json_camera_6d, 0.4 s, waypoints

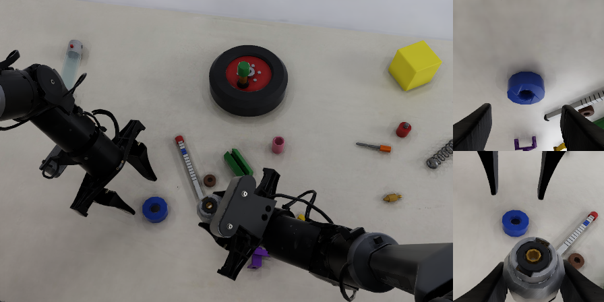R -17 93 687, -70 -9 70, 42 -86 30, 44. L -144 64 722, 45 60 66, 44 -79 42, 58. Camera 722, 0 -49 -87
{"right": {"position": [-0.017, 0.093, 0.687], "rotation": [-0.575, -0.506, -0.643, 0.417, -0.858, 0.302], "gripper": 0.044}, "left": {"position": [-0.144, 0.064, 0.722], "rotation": [-0.773, -0.105, 0.625, 0.445, -0.793, 0.417], "gripper": 0.058}}

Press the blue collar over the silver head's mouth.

{"right": {"position": [-0.017, 0.093, 0.687], "rotation": [-0.576, -0.505, -0.643, 0.416, -0.858, 0.301], "gripper": 0.000}, "left": {"position": [-0.142, 0.067, 0.725], "rotation": [-0.775, -0.081, 0.627, 0.436, -0.786, 0.438], "gripper": 0.059}}
